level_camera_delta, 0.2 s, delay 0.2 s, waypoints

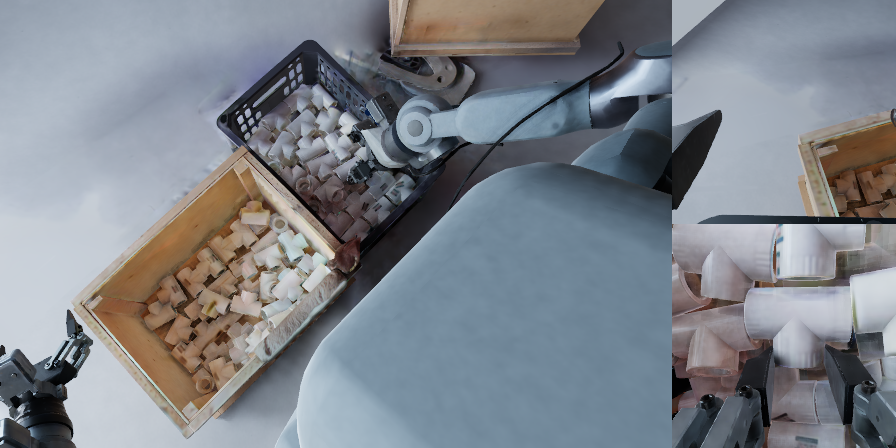R 43 1098 341, -35 94 -3, 76 30 58, 33. L -435 793 20, -43 55 72, 87 2 50, 101. Camera 1188, 0 98 21, 100 0 0

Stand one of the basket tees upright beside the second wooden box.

R502475501500500500467
